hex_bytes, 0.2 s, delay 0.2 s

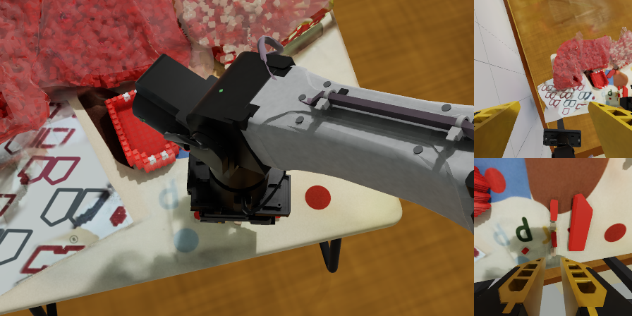R 9 668 222, 0 100 0, 100 0 -3, 20. L -356 388 273, -3 87 48, 100 1 3, 94. Camera 703, 1 92 39, 100 -1 0

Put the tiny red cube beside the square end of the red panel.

81B75A7EE7DB7E54CDCA4800800800800800800000
